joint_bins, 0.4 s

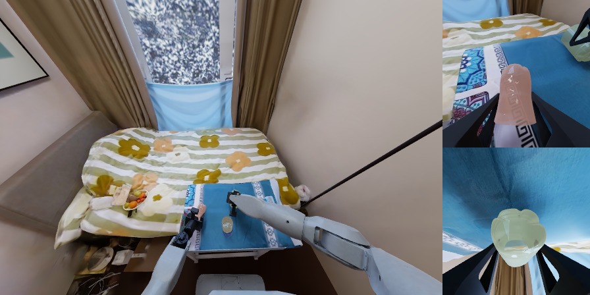R joints -35 -24 77 77 78 9 62, 550 -30 39, 40 -9 -91, 22 98 0, 62. L joints -21 19 -11 -91 11 9 5, 452 211 32, 81 -25 -53, -29 -96 0, 56. Torso joints -192. Base. Head 0 43. Camera 157 61 904, 73 1 -68, 1 -100 0

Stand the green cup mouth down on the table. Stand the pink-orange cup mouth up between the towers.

130 123 121 144 106 133 142 157 117 144 124 87 113 156 127 142 128 128 128 128 128 128
